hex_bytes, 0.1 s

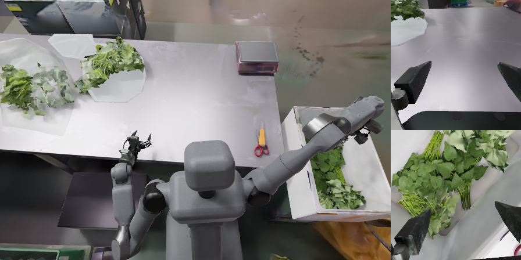R 764 1038 468, 10 99 -10, -74 1 -68, 87. L -316 1120 582, 20 29 94, 98 1 -21, 88. Camera 1251, 0 88 47, 100 1 0

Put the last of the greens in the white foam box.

80C8027FF800800800003800800800800800800000
